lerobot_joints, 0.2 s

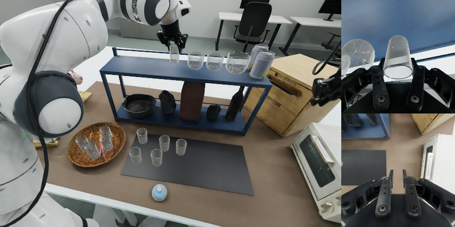R joints 6 -31 -4 -120 -2 103 1, 438 -373 404, 26 2 -97, 5 -100 0, 22. L joints -19 17 -5 -69 5 113 -6, 702 144 428, 46 -13 -88, 27 96 0, 51. Camera -36 26 700, 72 13 -68, 19 -98 2
{"right_j1.pos": 5.7, "right_j2.pos": -30.7, "right_j3.pos": -3.7, "right_j4.pos": -120.2, "right_j5.pos": -1.8, "right_j6.pos": 103.2, "right_j7.pos": 1.3, "right_grip.pos": 25, "left_j1.pos": -19.3, "left_j2.pos": 16.7, "left_j3.pos": -5.3, "left_j4.pos": -69.3, "left_j5.pos": 5.4, "left_j6.pos": 113.1, "left_j7.pos": -6.5, "left_grip.pos": 59}

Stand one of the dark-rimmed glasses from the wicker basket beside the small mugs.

{"right_j1.pos": 5.7, "right_j2.pos": -30.7, "right_j3.pos": -3.7, "right_j4.pos": -120.2, "right_j5.pos": -1.8, "right_j6.pos": 103.2, "right_j7.pos": 1.3, "right_grip.pos": 25, "left_j1.pos": -19.7, "left_j2.pos": 17.9, "left_j3.pos": -5.7, "left_j4.pos": -70.7, "left_j5.pos": 5.6, "left_j6.pos": 117.2, "left_j7.pos": -6.4, "left_grip.pos": 12}
